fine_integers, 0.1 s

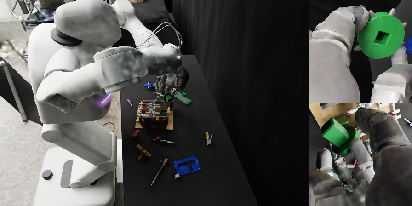R 415 -71 308, -27 -26 -93, -89 -30 34, 44, tips -49 -70 199, -48 -124 200, -24 -78 97, -5 -82 91, 16 -87 80. L 413 -31 253, -28 -96 -8, 27 0 -96, 40, tips -47 71 198, -47 122 199, -25 77 99, -5 79 94, 14 83 85. Camera 259 -829 1058, 8 68 -73, 99 -12 0
41529,-7114,30827,22695,-15770,-1102,4442,-4948,-6966,19909,-4806,-12441,20033,-2429,-7782,9656,-454,-8173,9143,1616,-8738,8042,41299,-3144,25287,-6188,-22149,21202,3986,-4710,7139,19793,-4746,12230,19871,-2534,7680,9935,-526,7922,9403,1366,8281,8456

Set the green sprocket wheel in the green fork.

41517,-7084,30829,22717,-15755,-1125,4314,-4950,-6963,19909,-4810,-12452,20034,-2429,-7781,9656,-454,-8172,9143,1616,-8739,8042,41267,-3434,25494,-4704,-21722,21976,0,-4732,7067,19808,-4741,12217,19869,-2534,7680,9935,-526,7922,9403,1366,8280,8456
